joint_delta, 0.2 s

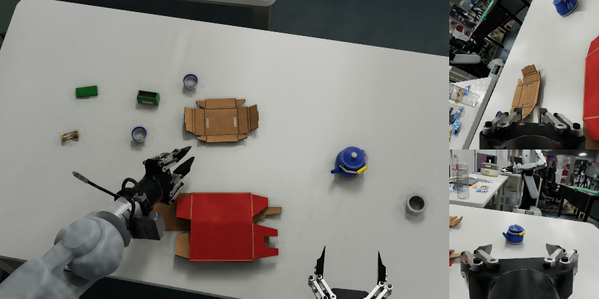R joints -107 83 28 133 -1 -15 10, 383 -251 107, 96 -10 -26, -7 -99 13, 90. L joints 46 -52 9 -109 25 30 24, 561 50 64, 75 -43 -49, -63 -26 -74, 23. Camera 104 -50 1204, 38 3 -92, 7 -100 0

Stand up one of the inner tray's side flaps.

L472491518516529497525497
